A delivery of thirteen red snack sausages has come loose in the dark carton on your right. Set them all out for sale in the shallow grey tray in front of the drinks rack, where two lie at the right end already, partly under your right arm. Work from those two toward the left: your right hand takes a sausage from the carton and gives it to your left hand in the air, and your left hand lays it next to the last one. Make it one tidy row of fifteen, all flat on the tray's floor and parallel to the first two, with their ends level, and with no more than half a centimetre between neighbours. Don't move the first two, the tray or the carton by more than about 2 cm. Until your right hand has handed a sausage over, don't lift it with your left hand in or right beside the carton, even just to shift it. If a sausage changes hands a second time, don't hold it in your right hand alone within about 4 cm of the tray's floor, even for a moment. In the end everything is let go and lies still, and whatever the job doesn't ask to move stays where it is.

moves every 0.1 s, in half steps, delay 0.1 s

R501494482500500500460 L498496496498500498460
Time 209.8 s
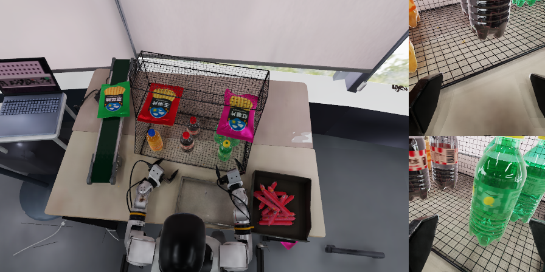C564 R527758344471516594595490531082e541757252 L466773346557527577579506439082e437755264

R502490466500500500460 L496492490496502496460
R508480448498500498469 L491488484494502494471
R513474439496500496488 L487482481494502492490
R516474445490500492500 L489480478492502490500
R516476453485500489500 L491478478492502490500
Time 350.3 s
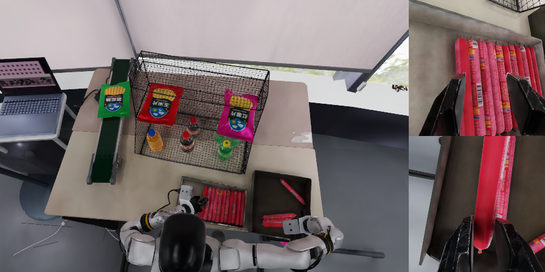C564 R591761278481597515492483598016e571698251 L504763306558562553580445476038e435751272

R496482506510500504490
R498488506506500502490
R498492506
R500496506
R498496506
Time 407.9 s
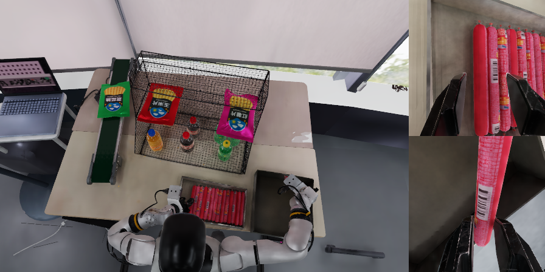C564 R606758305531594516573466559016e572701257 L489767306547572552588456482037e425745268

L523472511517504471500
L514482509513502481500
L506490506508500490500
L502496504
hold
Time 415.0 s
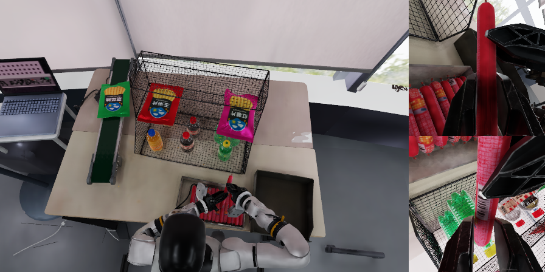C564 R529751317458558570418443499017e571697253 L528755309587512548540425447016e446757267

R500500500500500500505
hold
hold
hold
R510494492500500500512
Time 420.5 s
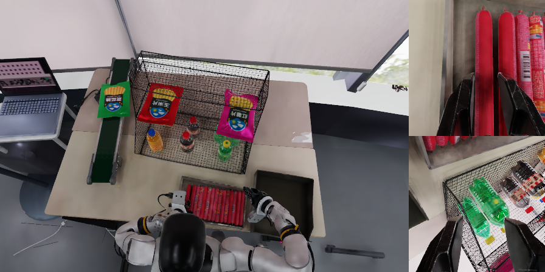C564 R547747312457558569419441499036e567688245 L485774305521577560598485485021e431750269

L494484498498502498479
L482492501500502498479
L478502503500502498493
L486508501
L496514500
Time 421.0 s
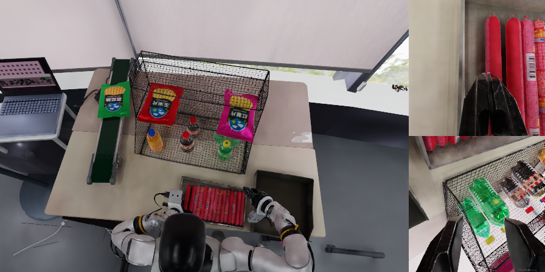C564 R547747312457558569419442499036e567688245 L482772305521577560598485485000e428748269

L500520502
L502520504
L502518502
L506510500
L510504498
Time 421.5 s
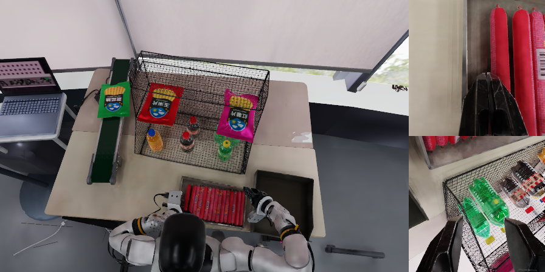C564 R547747312457558569419442499036e567688245 L482776305523577560597484484000e427748267

L512502497
L514502497
L514500497
L512500497
L510500500
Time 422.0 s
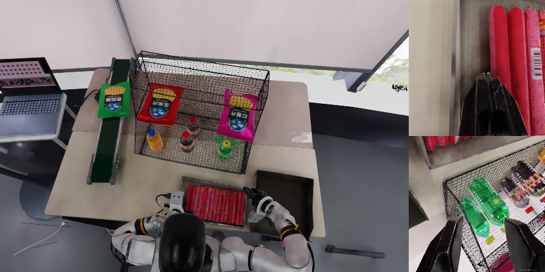C564 R547747312457558569419442499036e567688245 L484776305522577560597484485000e429749267

L506500500
L504498500
L500496498
L500490504
L501482512
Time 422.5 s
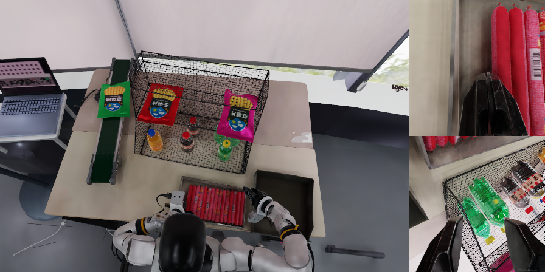C564 R547747312457558569419442499036e567688245 L484776305522577560598484485000e429749267

L503468514500506490500
L503456514501508480500
L506448510503514470500
L512442509504516464500
L517438513504518460540
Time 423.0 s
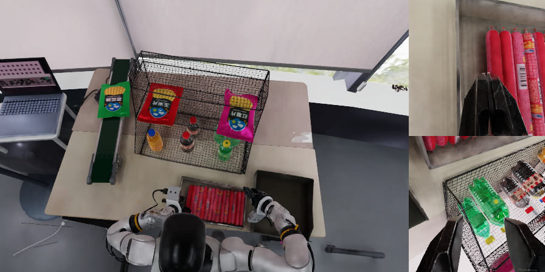C564 R547747312457558569419442499036e567688245 L483768308533573560594474479000e424744269

L521432519504518456540e462450502
L523434525504518456533e468456501
L525438529504518456513
L519460523503510470500
L507478514501504486500
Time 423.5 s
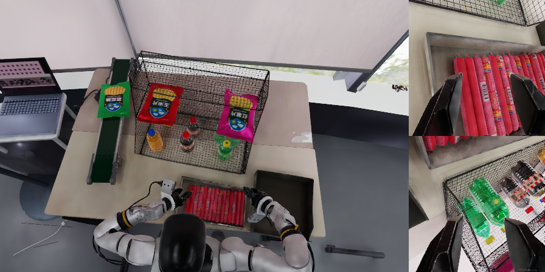C564 R547747312457558569419442499036e567688245 L487756312561557555579449466044e417735268

L502490506
L500494506
L500494506
L498494506
L500496504
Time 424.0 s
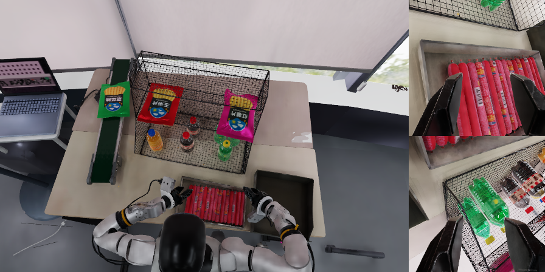C564 R547747312457558569419442499036e567688245 L488755313564555554576446465044e417735269

hold
hold
hold
hold
hold
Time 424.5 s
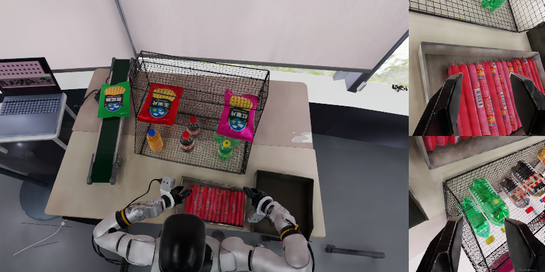C564 R547747312457558569419442499036e567688245 L488754314564554555576446465044e417735269

hold
hold
hold
hold
hold
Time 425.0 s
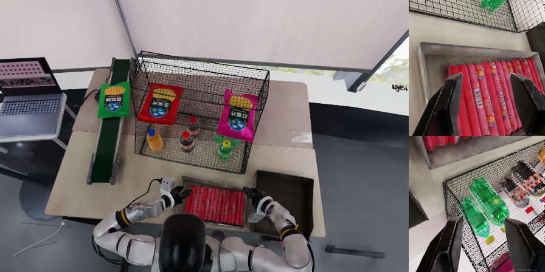C564 R547747312457558569419442499036e567688245 L488754314564554555576446465044e417735269

hold
hold
hold
hold
hold
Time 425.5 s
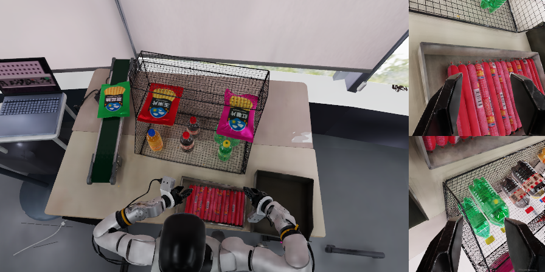C564 R547747312457558569419442499036e567688245 L488754314564554555576446465044e417735269

done
